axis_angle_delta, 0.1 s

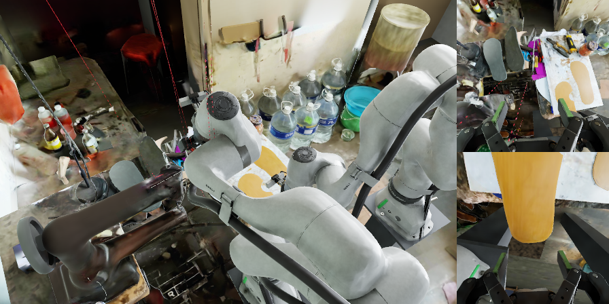R 123 109 64, -10 2 -99, 23 -97 -5, 90. L 347 353 397, 48 -2 -88, -1 -100 2, 90. Camera -266 591 1173, 55 -30 -78, -47 -88 1

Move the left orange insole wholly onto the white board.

right position: -0.1 0.2 -0.1; rotation: 0.60 -0.17 -0.78 0.4
